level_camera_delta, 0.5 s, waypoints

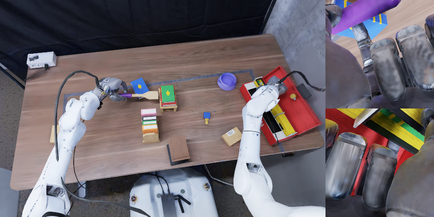R 510 965 580, -2 98 20, -94 4 -32, 28, tips -52 -146 239, -49 -184 239, -25 -147 137, -3 -149 134, 15 -155 126. L -179 930 522, 22 98 2, -14 1 99, 14, tips -67 155 224, -70 181 226, -35 153 129, -16 156 127, 5 164 120. Camera 1038, 0 90 44, 100 0 0

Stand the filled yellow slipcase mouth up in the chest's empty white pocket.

R500501500500500500525t494511502i496489502 L500500500500500500486t500499500i500499500
